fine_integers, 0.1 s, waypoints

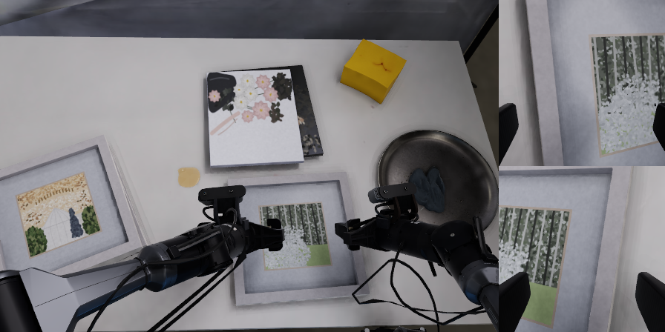R 227 -252 76, 41 35 -84, 18 -94 -30, 80. L 222 -36 77, 34 -30 -89, -7 -95 29, 100. Camera 1 3 860, 42 -6 -91, -5 -100 4
22711,-25220,7638,-27204,-1603,-6417,7971,22229,-3560,7693,27926,-282,5058,9980

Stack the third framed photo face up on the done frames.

22541,-25217,7423,-27282,-1460,-6284,7838,22125,-3406,7294,28114,-367,5050,9980
